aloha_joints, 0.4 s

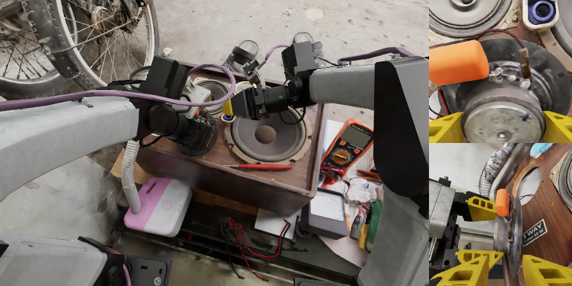R joints 15 124 76 -17 -71 0, 370 36 94, -12 95 -29, 48 -20 -86, 27. L joints -16 90 48 -24 4 6, 324 122 62, 38 -19 -90, -40 -91 3, 59. Camera 45 2 565, 45 11 -89, 12 -99 -6
[-0.288, 1.564, 0.844, -0.418, 0.077, 0.111, 0.63, 0.267, 2.158, 1.320, -0.295, -1.248, -0.004, 0.29]

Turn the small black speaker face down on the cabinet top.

[-0.300, 1.751, 1.142, -0.750, 0.028, 0.120, 0.20, 0.214, 2.196, 1.641, -0.971, -0.883, -0.508, 0.30]
